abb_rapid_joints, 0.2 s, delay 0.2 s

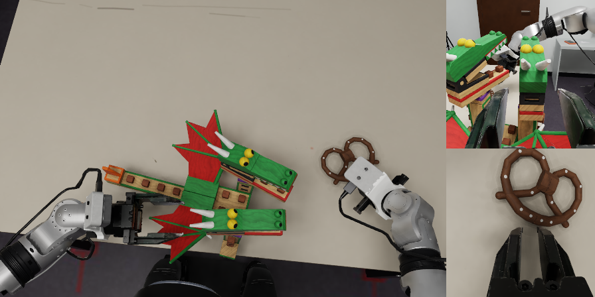R joints -56 -86 65 12 44 14 37, 321 -295 71, 50 17 -85, 76 -56 33, 13. L joints -23 97 -32 -34 -86 -22 -47, 190 51 244, 9 -99 7, -100 -9 1, 44. Camera 99 -30 919, 30 3 -95, 9 -100 0
T_ROB_R: MoveAbsJ [-55.6,-86.4,64.8,12.1,43.6,14.0,37.2], vmax, fine, tool0;
T_ROB_R: g_MoveTo 13.2;
T_ROB_L: MoveAbsJ [-22.9,97.0,-32.0,-33.5,-86.2,-22.1,-47.2], vmax, fine, tool0;
T_ROB_L: g_MoveTo 44.5;

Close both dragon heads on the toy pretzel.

T_ROB_R: MoveAbsJ [-61.5,-84.1,69.9,16.8,17.0,-0.7,47.7], vmax, fine, tool0;
T_ROB_R: g_MoveTo 26.7;
